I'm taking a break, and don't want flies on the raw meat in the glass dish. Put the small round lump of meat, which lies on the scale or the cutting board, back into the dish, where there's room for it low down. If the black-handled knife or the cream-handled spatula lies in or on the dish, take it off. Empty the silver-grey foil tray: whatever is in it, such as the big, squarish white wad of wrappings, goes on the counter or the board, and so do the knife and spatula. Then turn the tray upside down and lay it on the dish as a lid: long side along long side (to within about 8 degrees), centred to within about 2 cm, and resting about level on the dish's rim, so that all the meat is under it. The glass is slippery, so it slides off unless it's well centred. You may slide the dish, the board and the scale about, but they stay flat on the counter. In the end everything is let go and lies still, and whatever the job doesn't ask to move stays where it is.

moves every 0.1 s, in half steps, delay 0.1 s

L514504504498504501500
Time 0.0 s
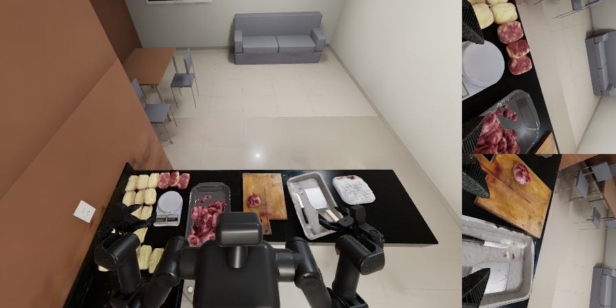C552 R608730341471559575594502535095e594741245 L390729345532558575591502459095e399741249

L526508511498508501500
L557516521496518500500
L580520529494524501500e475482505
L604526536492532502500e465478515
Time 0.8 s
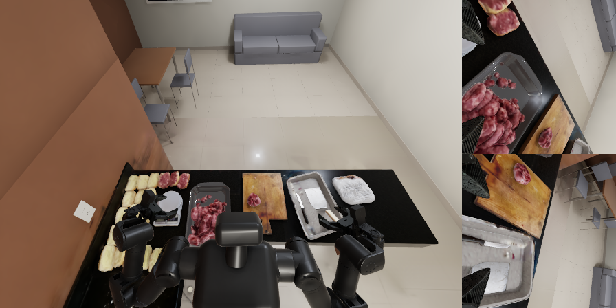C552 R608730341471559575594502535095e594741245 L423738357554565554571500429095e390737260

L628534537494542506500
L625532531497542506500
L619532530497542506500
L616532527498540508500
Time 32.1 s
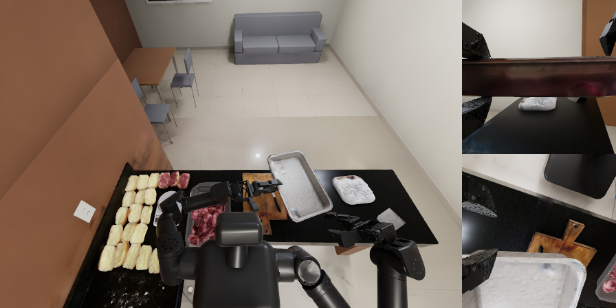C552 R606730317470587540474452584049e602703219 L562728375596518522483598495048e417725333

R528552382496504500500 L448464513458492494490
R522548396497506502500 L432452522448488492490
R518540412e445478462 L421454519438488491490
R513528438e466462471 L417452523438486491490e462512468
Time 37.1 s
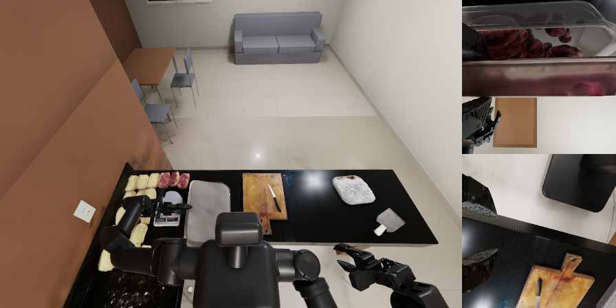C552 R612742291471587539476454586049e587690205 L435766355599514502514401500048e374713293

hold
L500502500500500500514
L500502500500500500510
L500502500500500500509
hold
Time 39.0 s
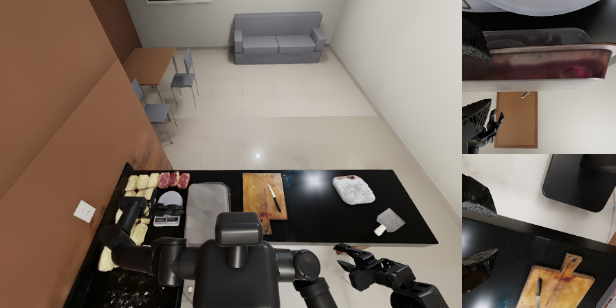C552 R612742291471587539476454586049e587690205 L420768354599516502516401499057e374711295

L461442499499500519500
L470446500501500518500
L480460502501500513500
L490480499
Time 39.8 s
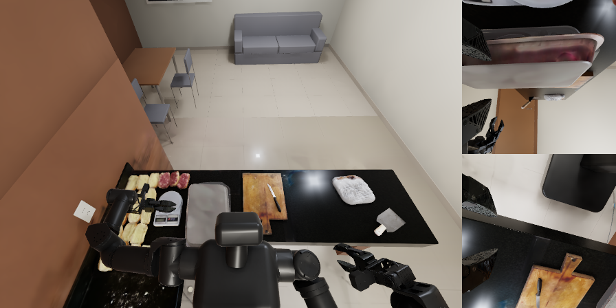C552 R612742291471587539476454586049e587690205 L413757355596528502528404500057e370701293

hold
hold
hold
hold
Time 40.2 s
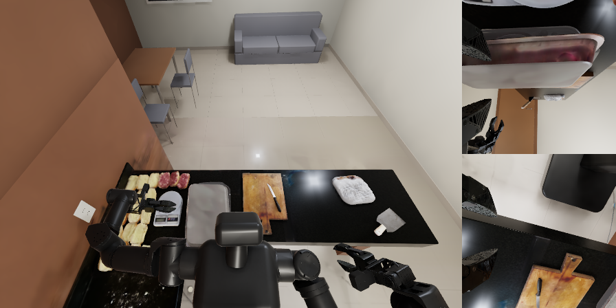C552 R612742291471587539476454586049e587690205 L413757354596528502528404500057e370701293

hold
hold
hold
hold
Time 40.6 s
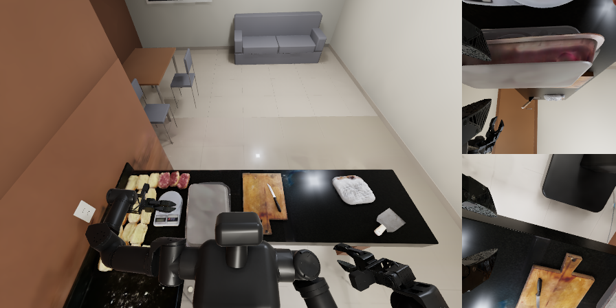C552 R612742291471587539476454586049e587690205 L413757354596528502528404500057e370701293

hold
hold
hold
hold
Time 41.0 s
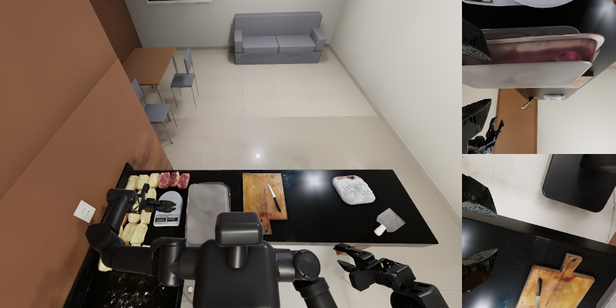C552 R612742291471587539476454586049e587690205 L413757354596528502528404500057e370701293

done
